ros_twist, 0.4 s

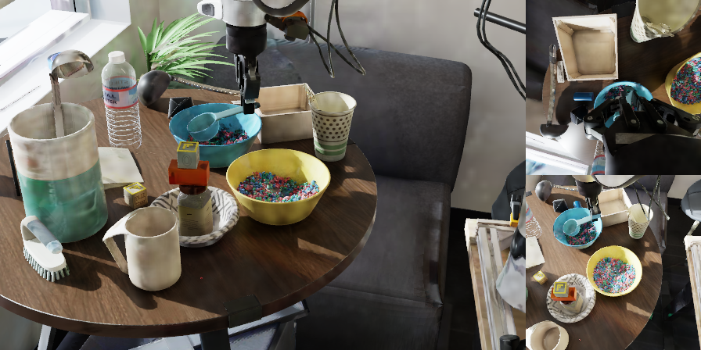R 564 -96 101, 0 0 -100, -33 94 0, 21. Camera 361 1142 730, 12 -84 -53, -99 -14 0

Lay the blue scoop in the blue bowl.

twist: {linear: {x: 0.001, y: 0.000, z: -0.024}, angular: {x: 0.00, y: 0.00, z: 0.00}}
gripper: {position: 0.000}
